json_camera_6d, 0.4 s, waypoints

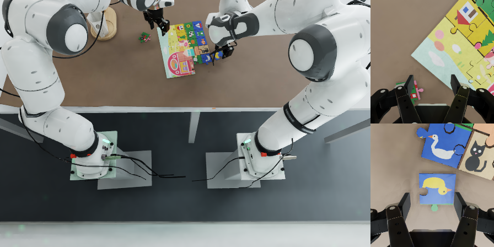R 177 -357 1073, 1 34 94, -48 -82 30, 63. L -139 -473 1095, -1 33 94, 81 56 -18, 70. Camera 913, 1 -33 -94
{"right": {"position": [0.177, -0.357, 1.073], "rotation": [-0.876, 0.456, -0.155, -0.481, -0.823, 0.301], "gripper": 0.063}, "left": {"position": [-0.139, -0.473, 1.095], "rotation": [0.587, -0.762, 0.273, 0.810, 0.558, -0.180], "gripper": 0.070}}

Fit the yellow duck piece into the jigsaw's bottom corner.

{"right": {"position": [0.170, -0.357, 1.082], "rotation": [-0.881, 0.442, -0.169, -0.473, -0.834, 0.284], "gripper": 0.064}, "left": {"position": [-0.164, -0.496, 1.093], "rotation": [0.463, -0.835, 0.298, 0.886, 0.439, -0.146], "gripper": 0.070}}
